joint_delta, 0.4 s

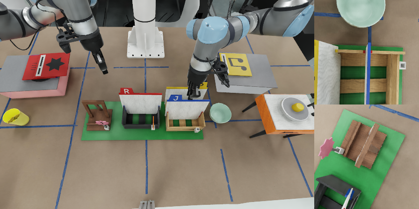R joints 40 -56 124 -113 110 129, 440 -175 285, 18 6 -98, -90 -40 -18, 26. L joints -46 -127 -105 -82 -111 -146, 545 202 220, 19 -1 -98, 98 -3 19, 23. Camera 853 14 801, -42 6 -91, 5 100 4

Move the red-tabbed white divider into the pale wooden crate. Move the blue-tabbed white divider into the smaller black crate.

R448663281545440747499 L500500500500500500499
